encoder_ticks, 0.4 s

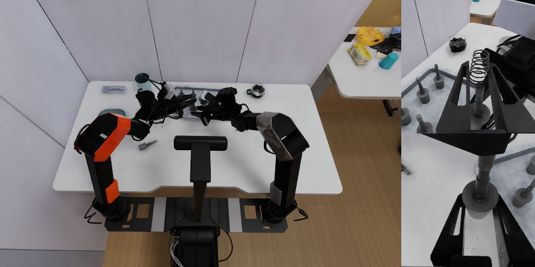R joints 34 110 -65 -19 27 -16, 365 11 137, 37 82 -43, 91 -42 -1, 25. L joints -31 106 -49 -62 -36 0, 368 12 217, 42 -91 -2, -91 -42 1, 17. Camera -163 -8 873, 49 -1 -87, 1 -100 2
2439,3299,1310,1835,2351,1861,25,1698,3253,1492,1346,1638,2052,17

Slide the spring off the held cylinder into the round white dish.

2355,3370,1257,1838,2414,1820,14,1722,3204,1524,1357,1614,2050,4
